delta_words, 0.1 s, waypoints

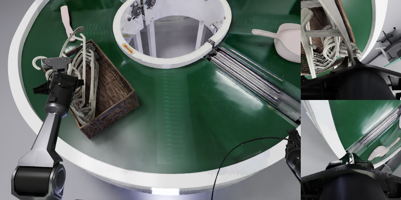R 379 689 194, 20 76 61, -25 -56 79, 5. L -372 662 438, -53 68 51, -85 -37 -38, 10. Camera 879, -6 87 48, 100 7 0

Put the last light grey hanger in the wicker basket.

R right 0 tipaway 0 open 1 L left 2 down 1 tipaway 0 close 10
